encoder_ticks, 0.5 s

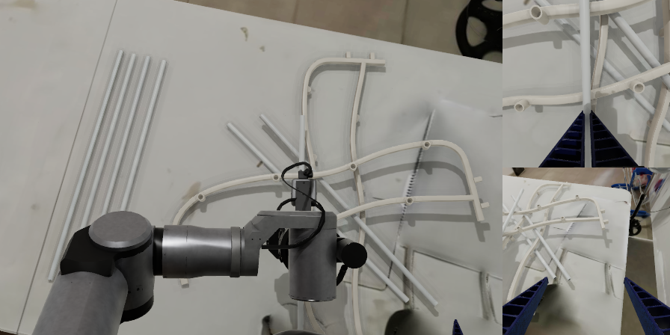R joints 50 -54 1 -132 -18 9 -68, 246 -318 152, 80 21 -56, 25 -97 -1, 103. L joints -54 17 -68 -87 32 85 0, 336 -5 41, 27 3 -96, 18 -98 2, 8. Camera 134 47 1162, 27 6 -96, 21 -98 0
2613,1431,2057,546,1843,2146,1273,103,1431,2246,1274,1056,2417,3010,2053,8

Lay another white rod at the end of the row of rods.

2613,1431,2057,546,1843,2146,1273,103,1410,2263,1301,996,2447,3069,2045,0
